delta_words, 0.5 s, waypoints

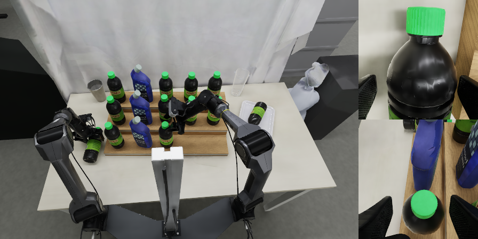R -49 746 480, -74 67 -7, -8 1 100, 62. L -440 937 501, 20 98 -1, 98 -20 0, 87. Camera 976, 0 83 56, 100 0 0

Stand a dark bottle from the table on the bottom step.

R right 1 up 1 tipaway 0 open 1 L right 4 down 3 cw 1 close 49
